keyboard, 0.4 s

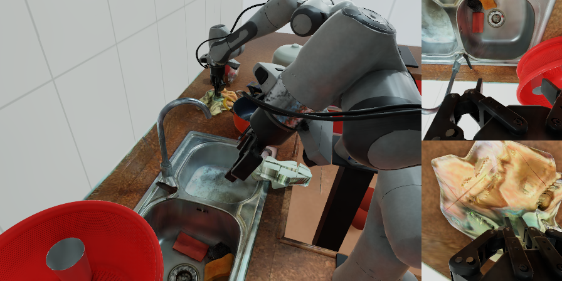R 38 733 1380, 2 100 0, 42 -1 -91, 16. L 50 400 449, -44 88 19, -33 3 -94, 87. Camera 793, 0 60 80, 100 0 0

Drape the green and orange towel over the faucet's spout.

R> w1 x16
